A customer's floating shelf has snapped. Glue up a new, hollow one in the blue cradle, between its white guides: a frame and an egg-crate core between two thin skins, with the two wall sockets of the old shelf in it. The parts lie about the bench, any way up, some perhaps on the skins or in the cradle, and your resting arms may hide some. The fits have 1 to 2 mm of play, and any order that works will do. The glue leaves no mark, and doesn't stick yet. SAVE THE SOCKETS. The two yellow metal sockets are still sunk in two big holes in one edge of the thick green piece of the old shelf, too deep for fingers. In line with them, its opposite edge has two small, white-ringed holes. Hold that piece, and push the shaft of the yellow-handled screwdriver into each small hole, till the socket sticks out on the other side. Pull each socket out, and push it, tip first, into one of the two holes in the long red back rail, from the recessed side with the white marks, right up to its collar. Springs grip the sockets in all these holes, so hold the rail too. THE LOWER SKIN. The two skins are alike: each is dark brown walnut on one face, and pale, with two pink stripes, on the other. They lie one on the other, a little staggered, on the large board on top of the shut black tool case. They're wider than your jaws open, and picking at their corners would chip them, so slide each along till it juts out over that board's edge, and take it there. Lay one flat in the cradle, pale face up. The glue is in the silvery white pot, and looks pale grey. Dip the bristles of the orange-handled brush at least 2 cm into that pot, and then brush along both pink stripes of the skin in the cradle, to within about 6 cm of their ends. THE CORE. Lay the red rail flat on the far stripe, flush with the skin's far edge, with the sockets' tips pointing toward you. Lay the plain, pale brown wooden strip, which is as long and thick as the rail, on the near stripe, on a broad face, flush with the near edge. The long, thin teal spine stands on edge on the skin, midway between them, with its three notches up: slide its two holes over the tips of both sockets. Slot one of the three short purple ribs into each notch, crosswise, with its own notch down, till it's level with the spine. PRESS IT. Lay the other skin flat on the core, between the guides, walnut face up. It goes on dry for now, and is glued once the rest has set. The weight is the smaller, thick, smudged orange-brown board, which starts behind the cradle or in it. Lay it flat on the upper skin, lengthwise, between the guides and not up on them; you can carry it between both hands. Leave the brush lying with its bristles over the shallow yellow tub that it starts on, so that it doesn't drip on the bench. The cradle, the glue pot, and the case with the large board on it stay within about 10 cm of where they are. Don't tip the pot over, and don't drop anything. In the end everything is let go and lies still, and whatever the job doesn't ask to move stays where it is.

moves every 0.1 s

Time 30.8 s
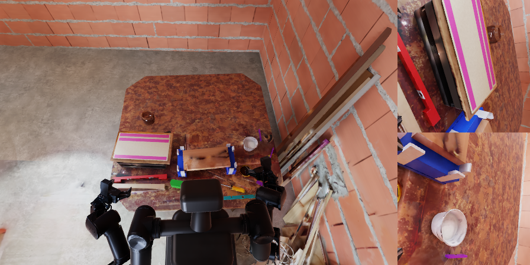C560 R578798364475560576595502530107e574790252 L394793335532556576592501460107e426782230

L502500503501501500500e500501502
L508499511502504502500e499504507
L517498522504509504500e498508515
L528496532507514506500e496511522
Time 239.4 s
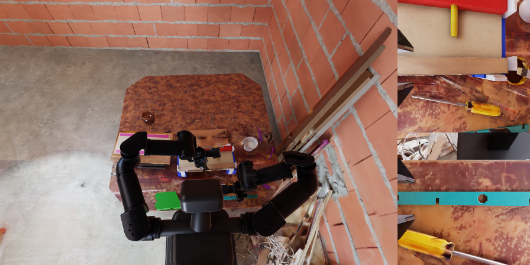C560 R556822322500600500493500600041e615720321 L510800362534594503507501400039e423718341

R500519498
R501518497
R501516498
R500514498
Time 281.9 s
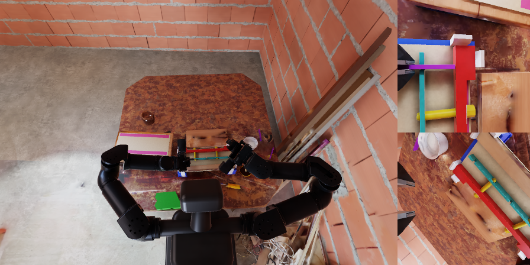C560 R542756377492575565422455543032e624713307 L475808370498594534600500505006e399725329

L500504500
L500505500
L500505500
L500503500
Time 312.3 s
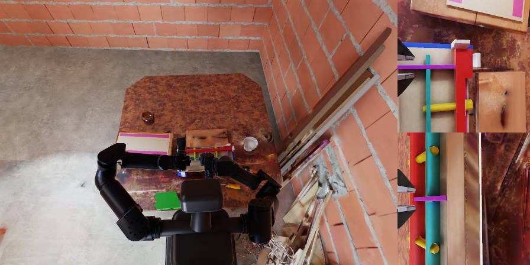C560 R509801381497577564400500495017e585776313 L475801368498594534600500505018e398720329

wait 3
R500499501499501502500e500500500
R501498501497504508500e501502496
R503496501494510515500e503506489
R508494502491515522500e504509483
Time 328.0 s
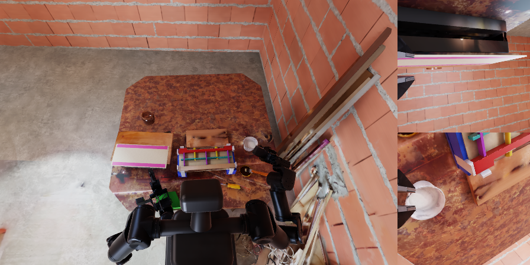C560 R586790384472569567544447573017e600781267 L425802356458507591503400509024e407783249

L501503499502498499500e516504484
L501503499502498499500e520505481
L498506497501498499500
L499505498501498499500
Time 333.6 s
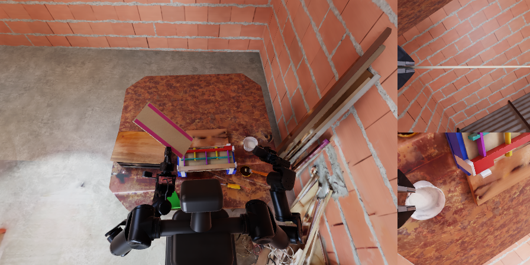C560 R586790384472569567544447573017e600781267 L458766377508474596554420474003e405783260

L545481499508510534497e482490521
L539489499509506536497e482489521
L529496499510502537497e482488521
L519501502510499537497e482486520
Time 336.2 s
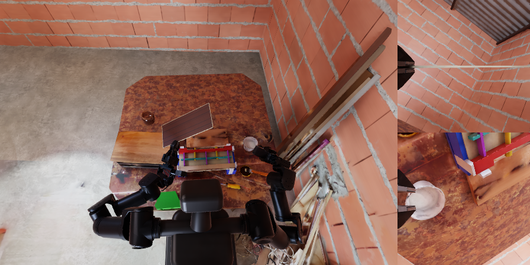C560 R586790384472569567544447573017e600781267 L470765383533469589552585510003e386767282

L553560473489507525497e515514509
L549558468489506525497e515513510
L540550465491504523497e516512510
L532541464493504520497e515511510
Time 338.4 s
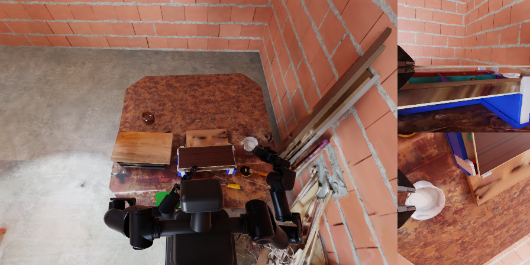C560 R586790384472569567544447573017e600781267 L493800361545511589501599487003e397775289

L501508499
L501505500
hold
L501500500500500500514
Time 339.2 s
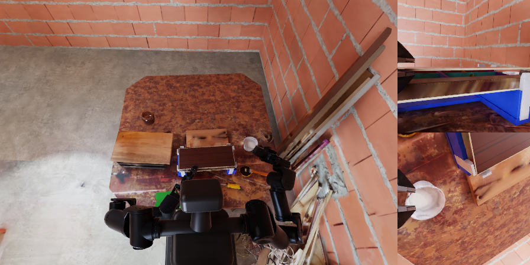C560 R586790384472569567544447573017e600781267 L494802361545511589501599487012e397775288

hold
L500501500498500500500
L500501500497500500500
L499499500496500500500
L499500501496500500500
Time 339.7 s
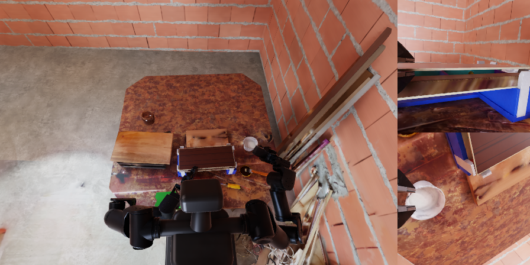C560 R586790384472569567544447573017e600781267 L494802360545515588501598482012e397775288

L499499501496500500500
L499500501496500500500
L499499501497500499500
L499500501496500500500
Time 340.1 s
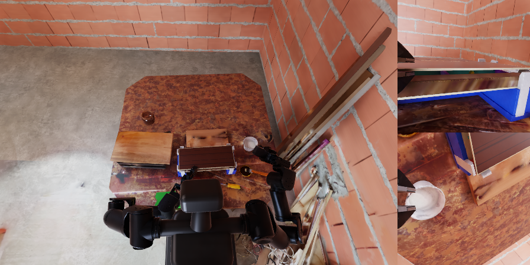C560 R586790384472569567544447573017e600781267 L494803360545520587502597477012e396774289

L500500500496500500500
L500498501496500500500
L500499501496500500500
L500499501497500500500
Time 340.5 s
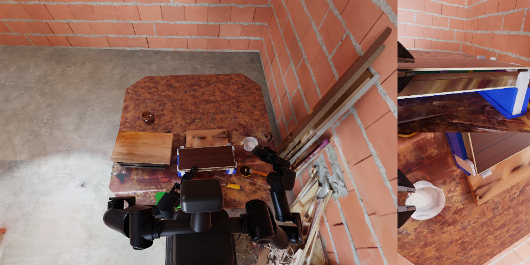C560 R586790384472569567544447573017e600781267 L494803360545524586502596472012e396774289

L499500501496500500500
L499500501496500500500
L499499500497499500500
L500500499497499500500
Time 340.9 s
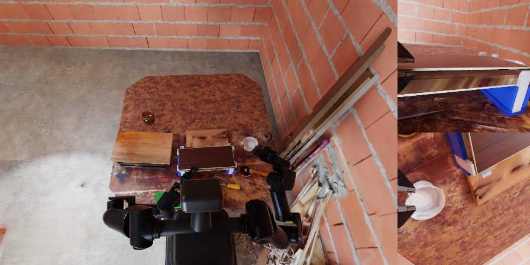C560 R586790384472569567544447573017e600781267 L493803360545529585502594467012e395774290

L501500494497500499500
L502500491
L500502492498501500500
L500501493
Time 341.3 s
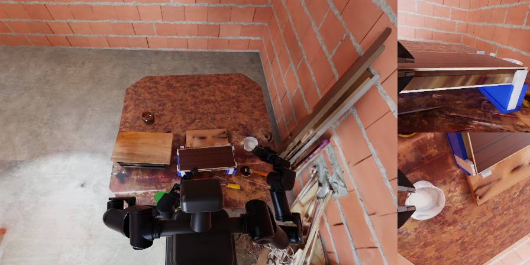C560 R586790384472569567544447573017e600781267 L494803357545530584503594465012e395774289

L500499492
L501500491
L501500492
L500500493
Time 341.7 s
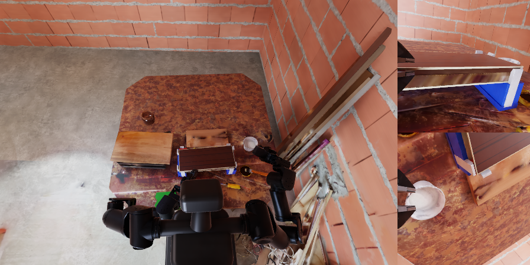C560 R586790384472569567544447573017e600781267 L494802355545530584503593465012e395774288

L501497491
L501494489
L501492487
L502493489
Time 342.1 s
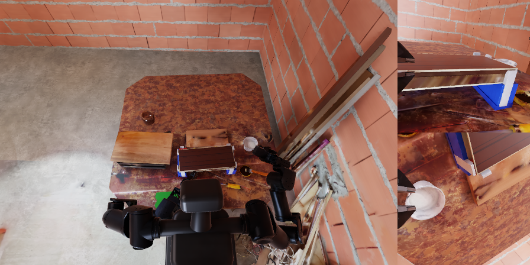C560 R586790384472569567544447573017e600781267 L494800351545531584503593465012e395774288

L502497494
L502499498
hold
hold
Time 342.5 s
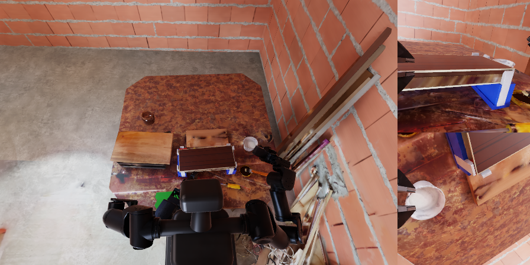C560 R586790384472569567544447573017e600781267 L494799350546531584503593464012e395774288

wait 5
L499505503
L498508506
L497509506
L497507507500499500488
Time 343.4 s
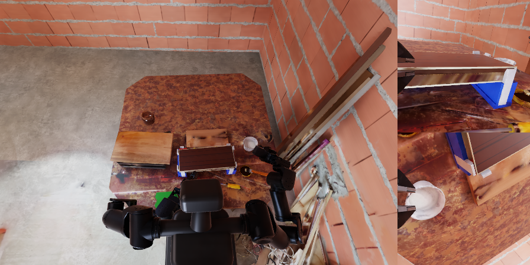C560 R586790384472569567544447573017e600781267 L494802351546531583503593464008e395774288

L498507507500499500488
L499504506500500501495
L500502504
L500500505
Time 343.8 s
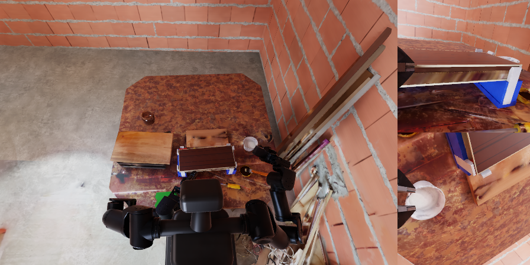C560 R586790384472569567544447573017e600781267 L494803353545531583503593464000e395774288

L500500505
L499500505
L499501505
L499501506
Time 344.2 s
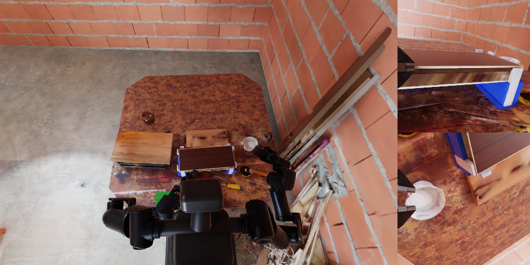C560 R586790384472569567544447573017e600781267 L494803355545532583503593463000e395774288

L499500504
L499500502
L499497497
L499494493
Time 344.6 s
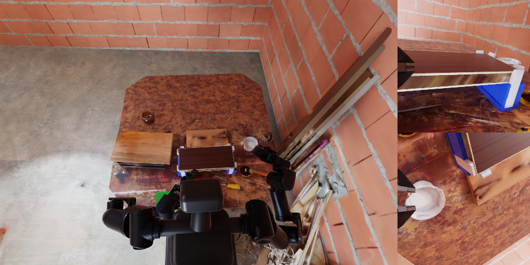C560 R586790384472569567544447573017e600781267 L494802355545531584503593464000e395774289

L500494490
L500495489
L500497493
L500499498
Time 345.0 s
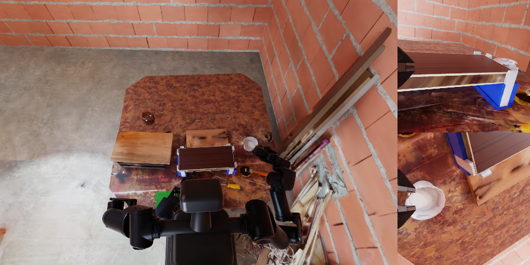C560 R586790384472569567544447573017e600781267 L494800352545531583502593464000e395774288

hold
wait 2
L499496504500501501514
L498491508499501502511
L498487510500502503508
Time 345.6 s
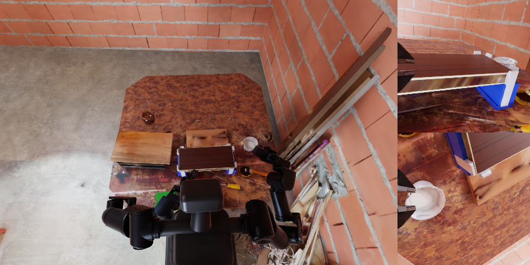C560 R586790384472569567544447573017e600781267 L493798353546534582500593462010e394772290

L498489508
L499491509500502503511
L499492510499503504511
L498489513500502504508
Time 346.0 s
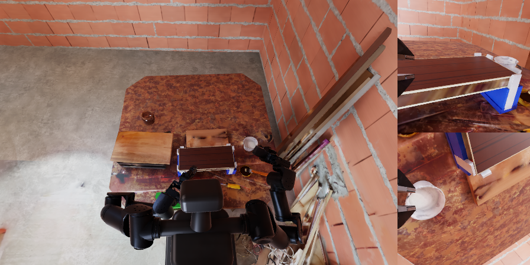C560 R586790384472569567544447573017e600781267 L493795357547537580494592461019e393769294

L497491514499502504500
L498489514500502504500
L497489514500502504500
L498491513500503504511
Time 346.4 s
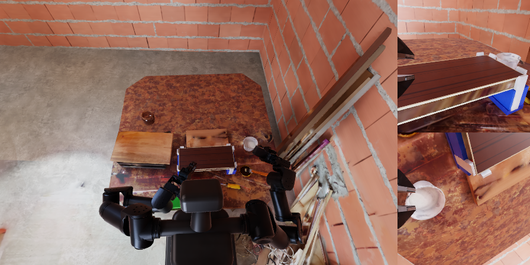C560 R586790384472569567544447573017e600781267 L492792362547542578488590459023e391765299

L497493515500503504511
L497494516500503505507
L496494516500502505500
L497493516500502505500e497492505
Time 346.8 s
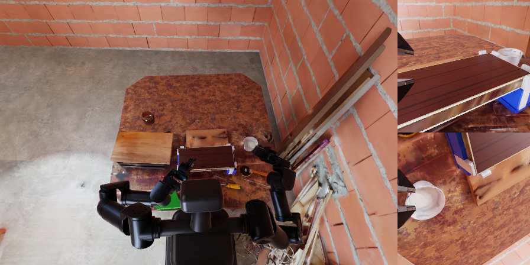C560 R586790384472569567544447573017e600781267 L491790367547546575480588458031e390760302

L497494516500503505500
L497495513500502503500
L496496513500501503512
L497498514499502504512
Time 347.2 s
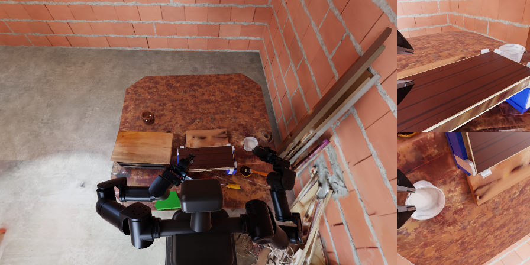C560 R586790384472569567544447573017e600781267 L490789372548550572474587457038e389757304

L496497516499502505508
L496496517500502505500
L497496516500503505500
L496497516499503505500
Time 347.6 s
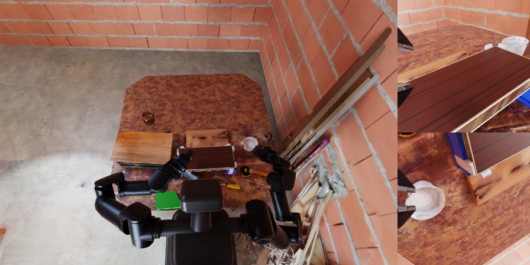C560 R586790384472569567544447573017e600781267 L489788377547555569466583457042e388754307

L496497512500501503500
L497498513500501503511
L497501513499503505511
L497498517500503505508
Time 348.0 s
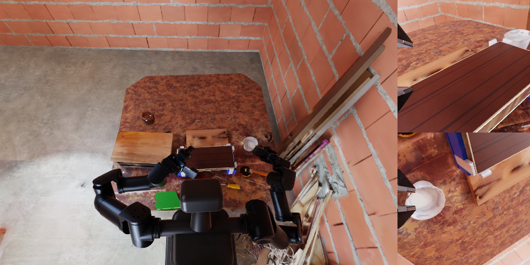C560 R586790384472569567544447573017e600781267 L487788382546559567459580457052e388751309

L497498516500502505500
L498499516499502505500
L499499515499503504500
L498498512500502503500
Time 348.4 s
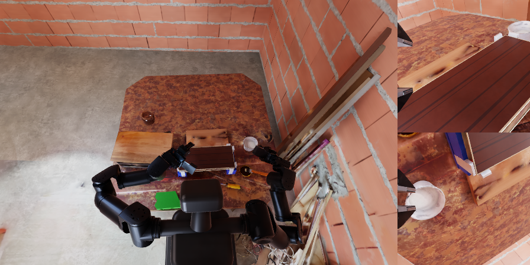C560 R586790384472569567544447573017e600781267 L486788388544563564453577457053e389748312

L498500511500502503500
L499502512499503504500
L498502515499502505500
L498501516499502504500
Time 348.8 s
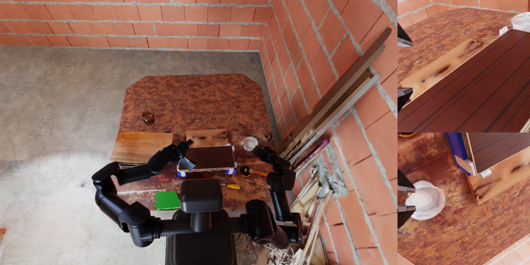C560 R586790384472569567544447573017e600781267 L485789393542567561447573457053e390746314

L498502515499503504500
L497502516499503505500
L499501511499502503500
L499502511499502503500
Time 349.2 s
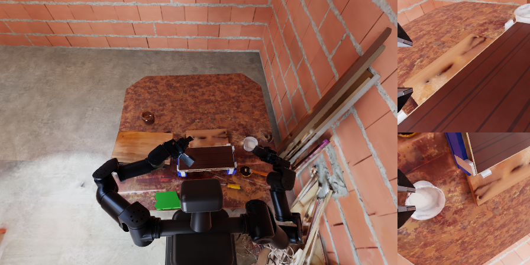C560 R586790384472569567544447573017e600781267 L484790398541570558442569458053e392744317

L499505512499503504500
L498504514499502505500
L498505513499502505500
L499505514499503504500
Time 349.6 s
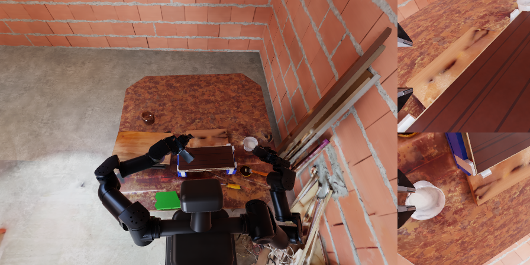C560 R586790384472569567544447573017e600781267 L483792403539574556436565459053e394742320

L497506514498503505500
L498504512499502504500
L499504511500502503500
L499508511499502504500
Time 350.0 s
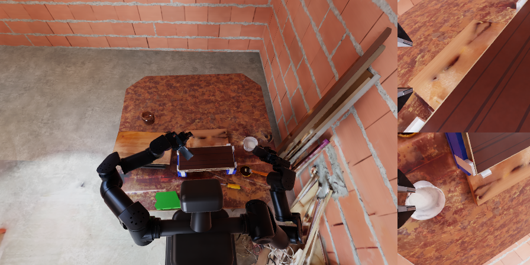C560 R586790384472569567544447573017e600781267 L482794408536577553431560460053e397741324

L498508512499502504500
L498508512499503504500
L498508513498503505500
L499508513498502504500
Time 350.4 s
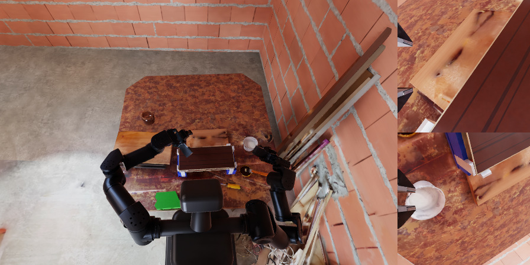C560 R586790384472569567544447573017e600781267 L481797412534580550426555461053e400740327

L499507513499502504500
L498506507500502503500
L499506507500502502500
L499510508499502503500
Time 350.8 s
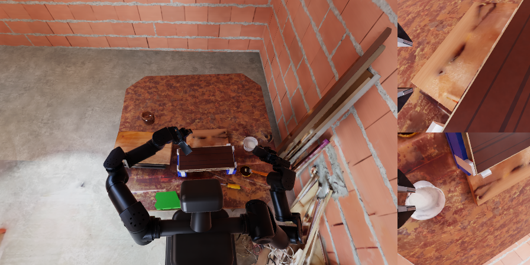C560 R586790384472569567544447573017e600781267 L480800416531582548423551463053e404739330

L499511510499502504500
L499511510499502504500
L499511509499502503500
L499510508499502503500
